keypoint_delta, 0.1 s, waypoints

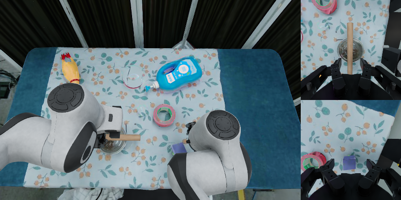R 163 702 97, 3 100 0, 24 0 -97, 85. L -163 653 138, 0 100 0, -1 0 -100, 51. Camera 844, 0 93 37, 100 0 0

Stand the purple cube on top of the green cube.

R518466509491500498493500498 L500500500499500505499500496
